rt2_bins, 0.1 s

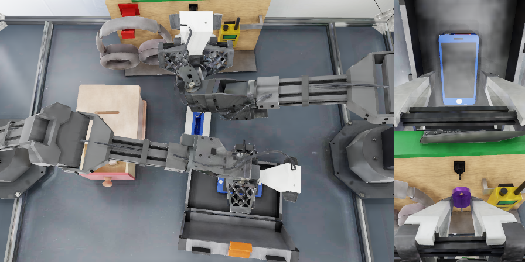R 242 -11 216, 90 1 -43, 2 -100 2, 21. L -64 -123 38, -1 -15 -99, -99 11 0, 62. Camera -163 -9 792, 30 -1 -96, 0 -100 1

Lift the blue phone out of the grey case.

0 128 128 132 128 128 128 228 128 128 128 128 128 128 0
